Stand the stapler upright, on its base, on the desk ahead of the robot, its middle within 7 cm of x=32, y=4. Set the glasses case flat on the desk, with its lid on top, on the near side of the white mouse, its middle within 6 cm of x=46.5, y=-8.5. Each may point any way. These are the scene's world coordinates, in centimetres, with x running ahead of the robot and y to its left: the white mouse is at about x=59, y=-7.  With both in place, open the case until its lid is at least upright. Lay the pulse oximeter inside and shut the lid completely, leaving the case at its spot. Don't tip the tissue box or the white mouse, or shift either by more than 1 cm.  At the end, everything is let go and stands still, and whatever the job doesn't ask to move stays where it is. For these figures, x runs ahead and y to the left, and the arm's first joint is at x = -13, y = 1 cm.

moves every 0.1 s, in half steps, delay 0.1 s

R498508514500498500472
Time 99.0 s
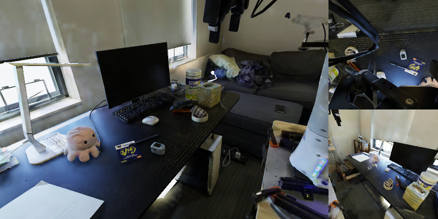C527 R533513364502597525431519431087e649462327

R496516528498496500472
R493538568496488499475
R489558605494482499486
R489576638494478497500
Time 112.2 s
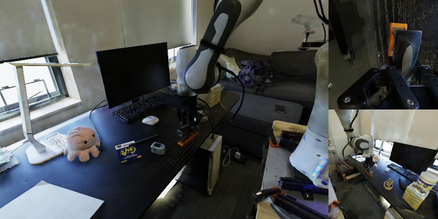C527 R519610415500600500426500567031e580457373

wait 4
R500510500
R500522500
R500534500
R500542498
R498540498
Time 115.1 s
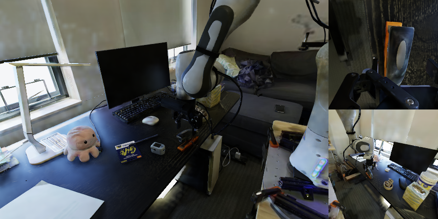C527 R517610419498600501426498567087e578458375

R524442612502540496500
R529466639502548496500
R528482659503552494500
R523494668503554494500
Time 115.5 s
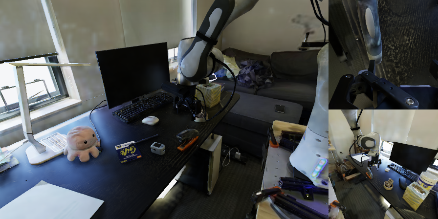C527 R520603438496600504441495580087e581457378

R515502669502556496500
R509506668501556496500
R507506668501558496500
R507506670501558496500
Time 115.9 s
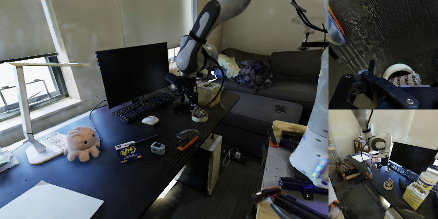C527 R523602465497600508464492593087e576463386

R504504672501558496500
R504504674500556498500
R503514670500552498500
R501524665500550498500
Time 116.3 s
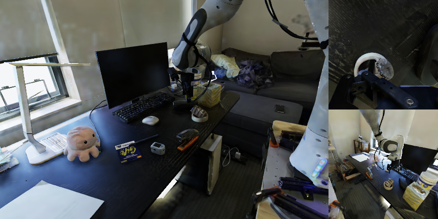C527 R526603491498599510490489599087e571473397

R499540637499536496500
R496552612499522496500
R490548577497512496500
R486538551497508496500
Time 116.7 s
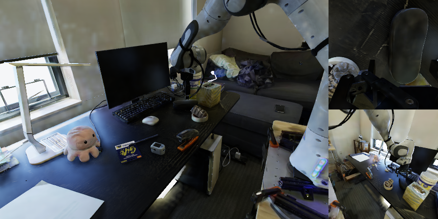C527 R528610510499599512503488599087e567484407

R485516526496506498500
R485500510496506499500
R486490498494506499500
R489484495494506499500
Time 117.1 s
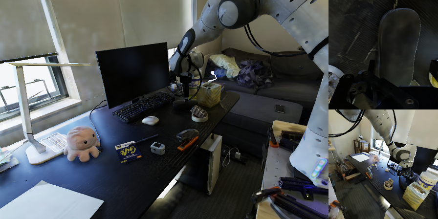C527 R527614514500599513503487599087e565490410

R491484493494506499500
R493486491494506497500
R497490494496506498500
R499492494
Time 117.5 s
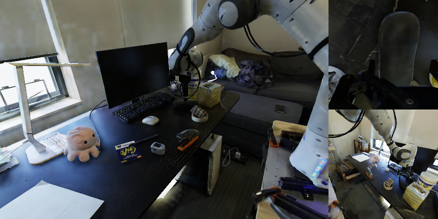C527 R526613514500599510505490599087e565490410

R502496496
R504498497
R504498499
R504498499
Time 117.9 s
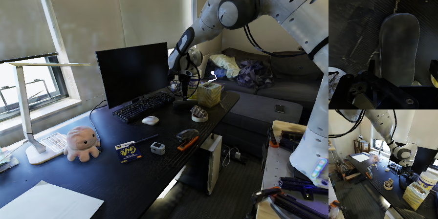C527 R526612513500600510506490599087e565490410

R504498499
R504498499
R504498499
R504498499
hold
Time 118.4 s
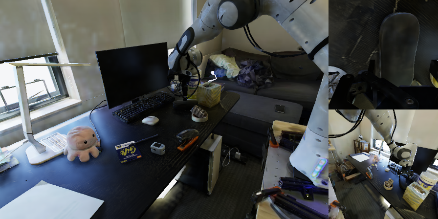C527 R526612513501599510506490599087e565490410

hold
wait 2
R504514501500498500500
R506526503
R505552507
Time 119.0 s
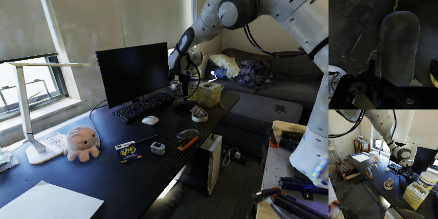C527 R527613513502600510506490599087e565491411

R505574511502496502500
R500580514
R494576517503496504500
R489562521503496506500
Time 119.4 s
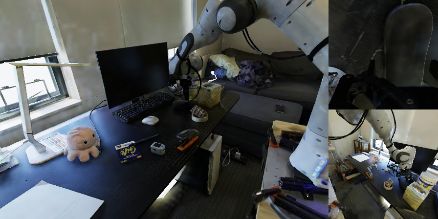C527 R529622511504600509505491599087e564494412

R485546524503496506500
R483532522503496508500
R481522524503496508500
R481516522503496508500
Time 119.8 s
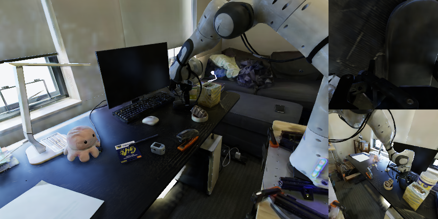C527 R530626512505600509505491599087e563497413

R481512522503496508500
R483512522503498508500
R483512520503498508500
R488512519503498508500
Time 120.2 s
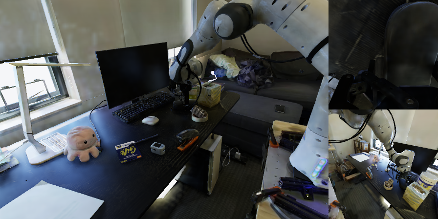C527 R528626513503600509505491599087e563498414

R490510513501498506500
R495506507
R496502503
R496498499
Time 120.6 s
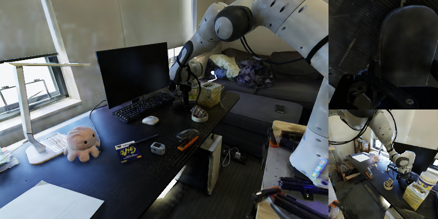C527 R528628515501600510504490599087e564500415

R498498498
R501498496
R502498496
R502498496
R502498496
R502498496
R502498496
R502498496
R502498496500500500460
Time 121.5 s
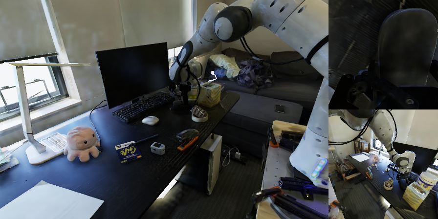C527 R527628515500600510504490599087e564500415

R502498496500500500460
R502498496500500500460
R502498496500500500460
R502498496500500500460
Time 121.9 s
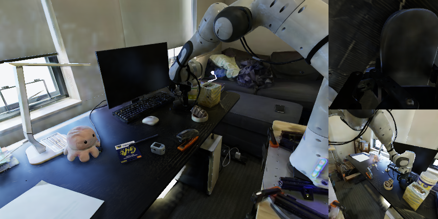C527 R527628515500600510504490599070e564500415

R502498496500500500460
R502498496500500500460
R502498496
R502498496
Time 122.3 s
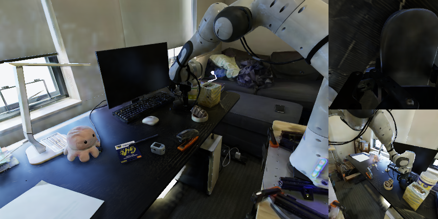C527 R527628515500599510504490599070e564500415

R502498496
R502498496
hold
hold
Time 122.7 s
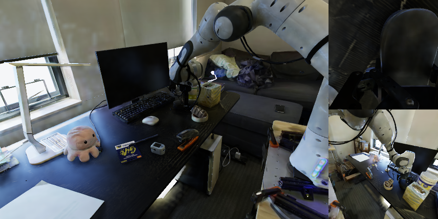C527 R527628514500600510504490599070e564500415

hold
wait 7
R498482500
R496468499
R495426491
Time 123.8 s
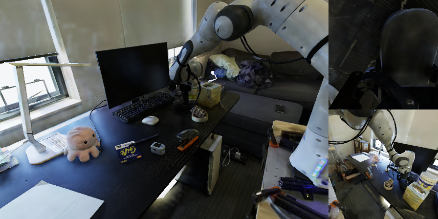C527 R527626515500599510504490599070e564498414

R494390483
R490368454
R485358430
R478388390497500496490
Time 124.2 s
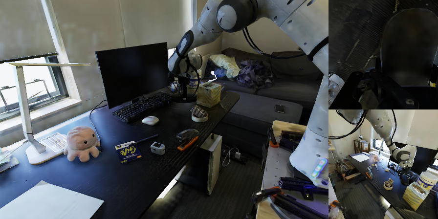C527 R523610513498599512503488599070e565489408

R473420360497500494490
R470460337497500494490
R467484329499500494490
R467494332
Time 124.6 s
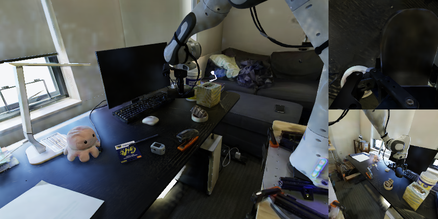C527 R516601491498600508501492600070e566476396

R468496341504500497490
R470500357504500497490
R472506373506500499490
R481536411506502499490
